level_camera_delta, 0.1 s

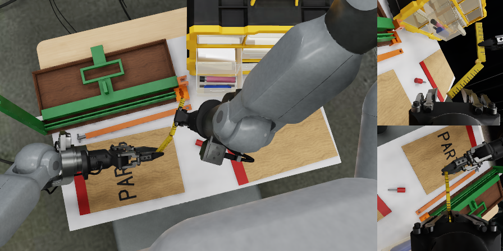R -28 963 221, -39 89 23, -89 -43 16, 7. L -81 1049 158, 94 30 18, 35 -86 -36, 50. Camera 1197, 0 98 21, 100 0 0

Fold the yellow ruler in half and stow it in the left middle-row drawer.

R500500500500500500493 L496514523500499501502
